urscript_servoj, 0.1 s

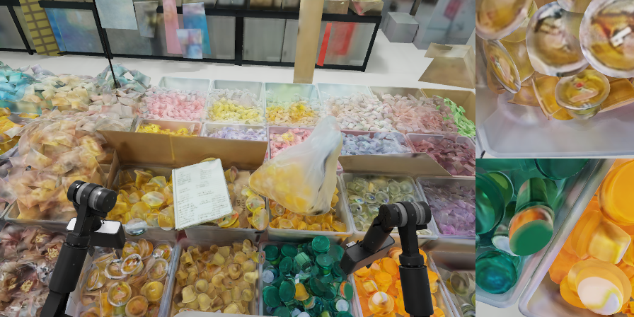R joints -67 78 85 -109 15 127 -19, 477 -336 111, 4 -2 -100, 48 -88 4, 80. L joints -111 -90 104 -109 -6 130 -15, 483 430 114, 0 1 -100, -3 -100 -1, 80. Camera -20 24 1006, 73 2 -68, 5 -100 3
servoj([-1.1717, 1.3586, 1.4844, -1.8981, 0.2688, 2.2242, -0.3326]) # right
rq_move(0) # right
servoj([-1.9301, -1.5666, 1.8070, -1.9075, -0.0989, 2.2629, -0.2607]) # left
rq_move(0) # left

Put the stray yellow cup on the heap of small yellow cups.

servoj([-1.1414, 1.3927, 1.2688, -1.9099, 0.2856, 2.1749, -0.5193]) # right
